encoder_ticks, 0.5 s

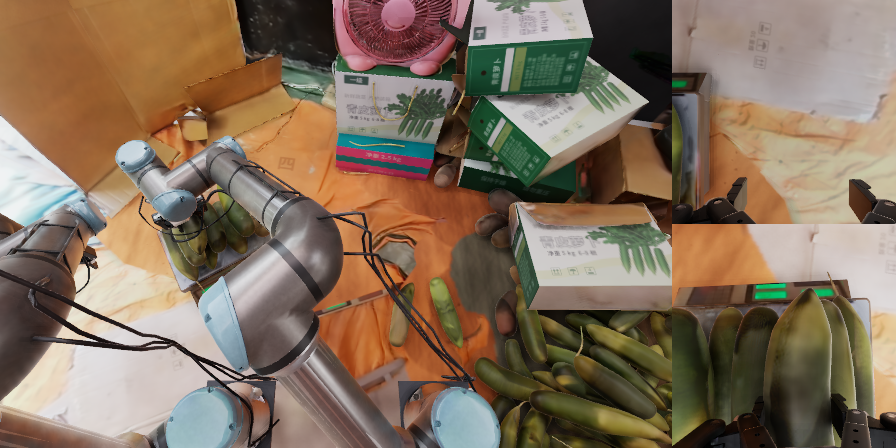R joints 133 -37 59 -111 -90 12, 494 419 218, 0 0 -100, -52 85 0, 57. L joints 130 -73 112 -130 -91 8, 325 662 260, 0 0 -100, -52 86 -1, 87. Camera 26 -18 1126, 45 2 -89, 0 -100 -2
3563,1624,2718,782,1022,2184,57,3523,1221,3326,572,1018,2143,87

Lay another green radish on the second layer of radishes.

3562,1624,2720,780,1022,2182,72,3523,1221,3327,572,1018,2143,87
